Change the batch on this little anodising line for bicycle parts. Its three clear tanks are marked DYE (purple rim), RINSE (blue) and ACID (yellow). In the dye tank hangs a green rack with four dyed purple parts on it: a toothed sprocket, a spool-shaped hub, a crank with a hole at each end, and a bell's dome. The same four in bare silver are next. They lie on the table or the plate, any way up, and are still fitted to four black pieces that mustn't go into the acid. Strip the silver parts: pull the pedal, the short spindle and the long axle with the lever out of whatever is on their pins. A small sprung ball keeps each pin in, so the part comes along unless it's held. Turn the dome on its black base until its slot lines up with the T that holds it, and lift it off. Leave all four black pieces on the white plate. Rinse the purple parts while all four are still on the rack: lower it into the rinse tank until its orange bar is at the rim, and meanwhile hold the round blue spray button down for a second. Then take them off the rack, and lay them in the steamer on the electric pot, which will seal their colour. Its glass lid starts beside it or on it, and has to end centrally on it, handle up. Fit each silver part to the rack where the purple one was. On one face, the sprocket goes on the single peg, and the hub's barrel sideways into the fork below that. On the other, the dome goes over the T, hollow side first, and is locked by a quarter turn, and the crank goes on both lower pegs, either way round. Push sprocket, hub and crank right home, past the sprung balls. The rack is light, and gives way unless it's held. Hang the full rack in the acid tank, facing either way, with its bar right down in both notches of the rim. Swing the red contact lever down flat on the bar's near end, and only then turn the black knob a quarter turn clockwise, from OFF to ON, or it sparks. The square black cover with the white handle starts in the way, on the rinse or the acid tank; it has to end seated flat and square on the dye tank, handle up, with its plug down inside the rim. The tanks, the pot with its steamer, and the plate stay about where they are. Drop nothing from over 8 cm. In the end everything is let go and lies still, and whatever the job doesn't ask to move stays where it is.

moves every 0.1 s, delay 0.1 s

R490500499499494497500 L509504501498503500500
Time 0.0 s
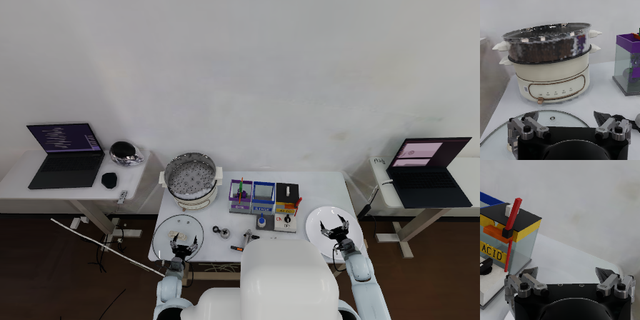C550 R614782394490537592593469522090e622752235 L434802380504538592599513491090e442760221

R481501497498489495500 L518508502496506500500
R463501495496479490500 L536514505493513499500e468498512
R448502493494470486500 L549519507491518499500e460499520
R443500493494466484500 L555522507489520500492
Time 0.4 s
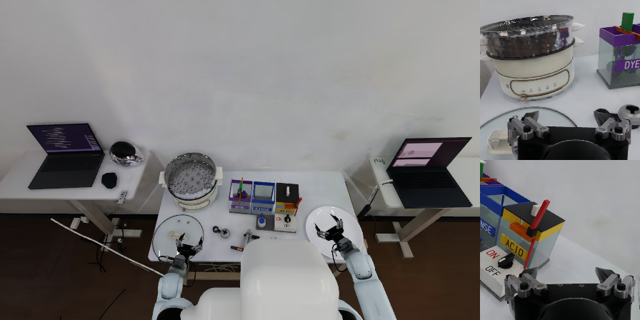C550 R602783392474542587583463543090e629747238 L444806381516545588597511477090e436760224

R443499494495466483500 L557523507489519499492
R444500494495467483500 L555521508490519499491
R444499494495466483500 L554522507489519499495
R446498496495466483500 L540517507492515500500
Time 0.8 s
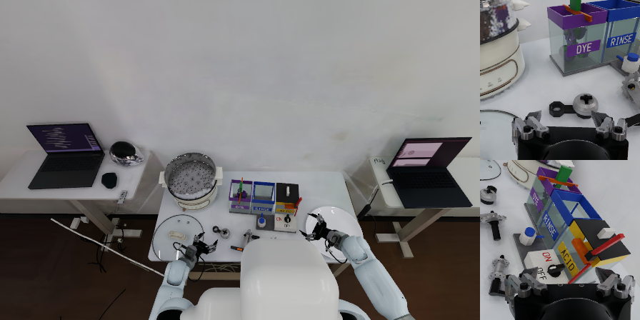C550 R577785387448558562544456578090e643735256 L467815382539557572587504451081e425763237

R446496499496467484500 L527511506495510500500
R444493501497467486500 L512507502497504500500
R440491501497467487500 L504502501
R452491503498476490500 Le494498503
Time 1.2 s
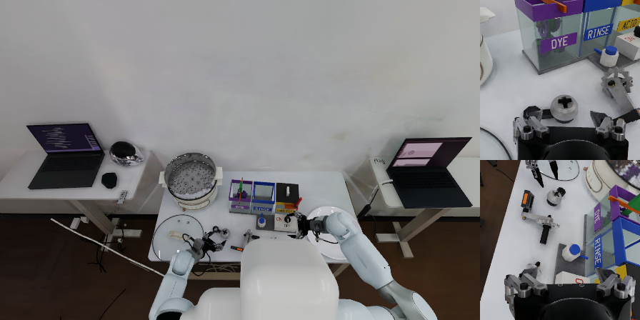C550 R557787383442576528492460591090e642736281 L476819384547562563581500441080e421765247

R462491505499483494500 Le494497503
R481496503500491498500
R491497504e499495510
Re504493502
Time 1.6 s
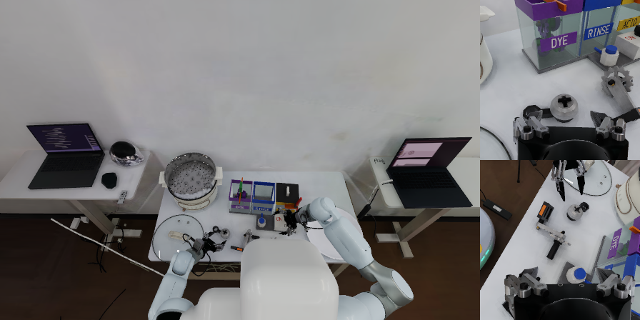C550 R544785383443581515470463588090e635740298 L476819384547562563581500441080e420764247

R503500501
R502500501
hold
hold
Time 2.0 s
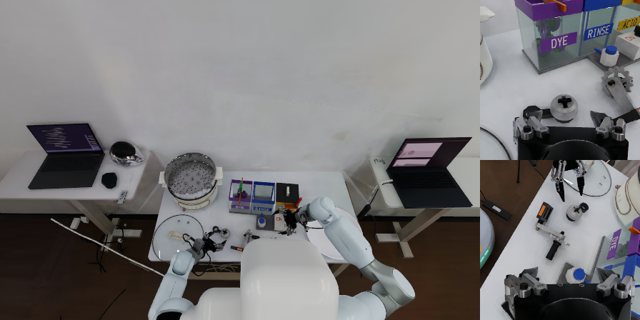C550 R545785384443581515470463588090e636739299 L476819384547562563581500441080e420764248

L501504504500502501500
L504508509
L508514515500502501500
L512519518500502501500
L511516515
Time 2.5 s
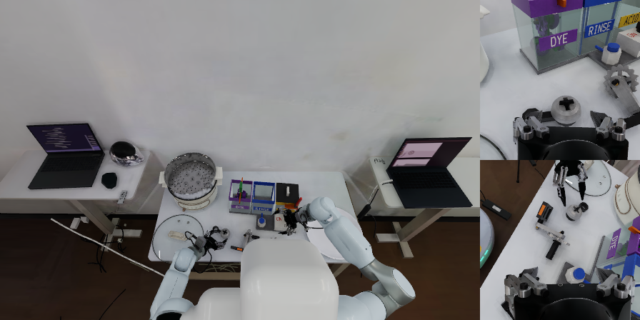C550 R545785384443581515470463588090e636739299 L478823388547562562579501439080e420765252

L508511510
L504505505500500500460
L502501502500500500460
L500500500500500500460
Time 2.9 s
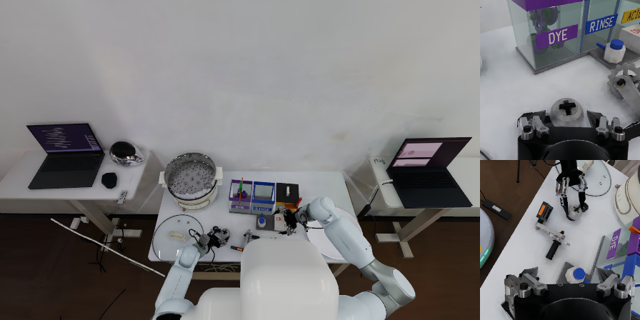C550 R545785384443581515470463588090e636739299 L481827391548563562579501438063e422767257

L500500500500500500460e496498502
L500500500500500500460e496498502
L501500500500501500460
hold
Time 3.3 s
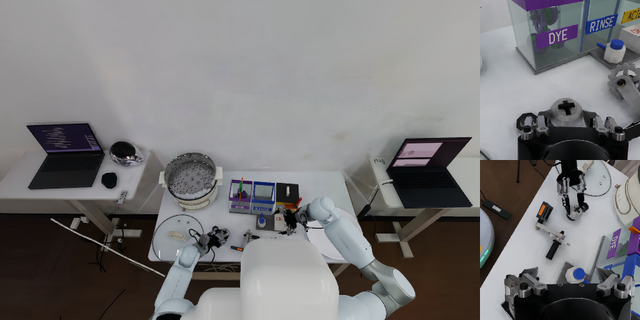C550 R545785384443581515470463588090e636739299 L481827391548563562579501438056e422767257

hold
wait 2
R489502497500493499492 L500494500
R477504495500486499492 L500489500
R453508492499473500474 L505476500501502500490
